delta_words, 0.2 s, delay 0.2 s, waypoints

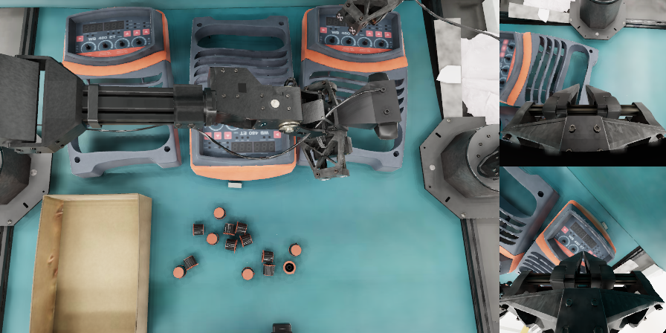R 219 560 392, -5 100 6, 75 -1 66, 0. L 170 575 165, 57 82 4, 8 0 -100, 10. Camera 675, 1 98 20, 100 -1 0

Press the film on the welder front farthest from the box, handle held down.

R right 2 down 16 near 2 ccw 1 L down 24 tipaway 0 open 1
